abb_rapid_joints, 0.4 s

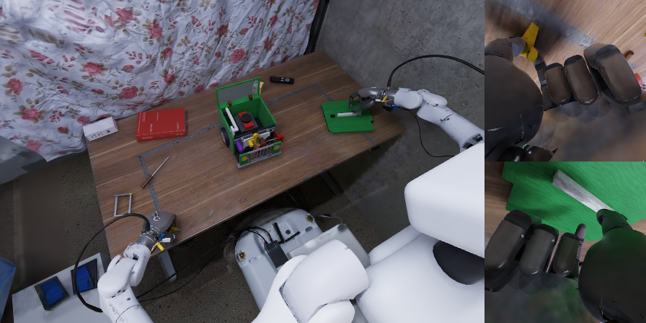R joints -67 -64 5 -73 -14 19 22, 531 -531 65, 7 21 -98, -92 40 1, 22, tips -61 -145 231, -61 -177 229, -25 -142 141, -5 -144 132, 11 -151 128. L joints 84 65 -17 -75 54 -54 8, 372 468 18, -1 0 -100, 98 -19 -1, 8, tips -65 155 212, -67 177 217, -35 149 126, -22 154 116, -3 163 109. Camera 30 341 963, 46 -23 -86, -45 -89 0
T_ROB_R: MoveAbsJ [-66.6,-64.4,4.7,-72.9,-13.8,18.7,22.1], vmax, fine, tool0;
T_ROB_R: g_MoveTo 22.5;
T_ROB_R: Set_thumb [-61.4,-145.3,230.8];
T_ROB_R: Set_index [-60.7,-177.1,229.0];
T_ROB_R: Set_middle [-25.0,-142.1,141.5];
T_ROB_R: Set_ring [-5.2,-143.6,131.6];
T_ROB_R: Set_little [11.1,-150.8,128.0];
T_ROB_L: MoveAbsJ [83.9,65.1,-17.4,-75.5,54.2,-53.7,8.2], vmax, fine, tool0;
T_ROB_L: g_MoveTo 8.3;
T_ROB_L: Set_thumb [-64.5,155.0,211.6];
T_ROB_L: Set_index [-67.4,176.9,217.1];
T_ROB_L: Set_middle [-34.9,149.4,125.5];
T_ROB_L: Set_ring [-21.6,153.7,116.2];
T_ROB_L: Set_little [-2.6,162.6,108.5];

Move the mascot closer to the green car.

T_ROB_R: g_MoveTo 25.1;
T_ROB_R: Set_thumb [-60.9,-146.1,230.5];
T_ROB_R: Set_index [-60.6,-176.9,228.9];
T_ROB_R: Set_little [11.0,-151.0,127.9];
T_ROB_L: MoveAbsJ [91.8,61.8,-25.5,-88.6,46.6,-47.3,-3.0], vmax, fine, tool0;
T_ROB_L: g_MoveTo 0.0;
T_ROB_L: Set_thumb [-64.6,154.8,211.7];
T_ROB_L: Set_index [-67.4,176.8,217.1];
